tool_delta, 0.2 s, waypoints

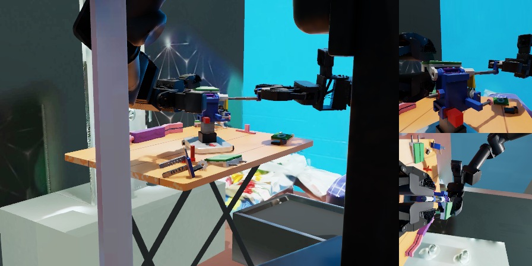R 169 162 1394, -96 -5 -28, -27 -14 95, 11. L -8 159 1394, 50 2 87, -3 100 0, 20. Camera 311, 0 20 98, 100 0 0

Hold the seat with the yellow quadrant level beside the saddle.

R501500508500500500489 L500500500500500500480
